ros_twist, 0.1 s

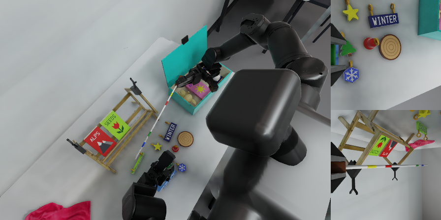R 391 -277 198, 43 90 0, 0 0 100, 18. L 205 85 131, -5 -61 -79, -100 9 0, 32. Camera 135 202 989, 26 -35 -90, -81 -58 0

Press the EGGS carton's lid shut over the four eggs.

right_twist: {linear: {x: 0.000, y: 0.000, z: 0.000}, angular: {x: 0.00, y: 0.00, z: 0.00}}
right_gripper: {position: 0.000}
left_twist: {linear: {x: 0.003, y: 0.007, z: 0.004}, angular: {x: 0.00, y: 0.00, z: 0.00}}
left_gripper: {position: 0.028}
